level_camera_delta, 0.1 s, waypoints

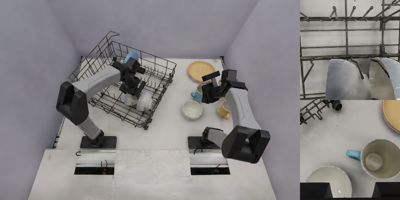R 313 730 403, -31 84 44, 89 9 45, 18. L -107 736 437, 20 96 20, 88 -9 -47, 74. Camera 855, 0 87 49, 100 0 0

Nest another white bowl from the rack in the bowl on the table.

R501500500499500500501 L503503502501500499499
